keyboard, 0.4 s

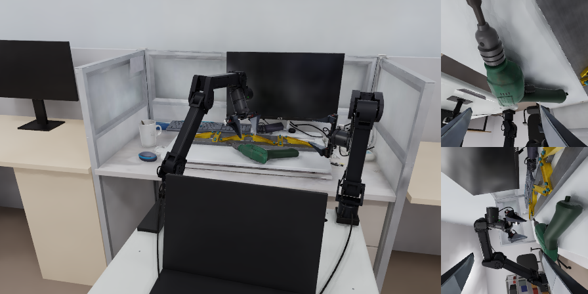R 371 449 1220, -73 2 68, -9 99 -12, 88. L 120 490 1314, 27 89 -37, 77 3 64, 87. Camera 593, 0 39 92, 100 -1 0

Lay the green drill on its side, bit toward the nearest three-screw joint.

R> x1 L> d1 s1
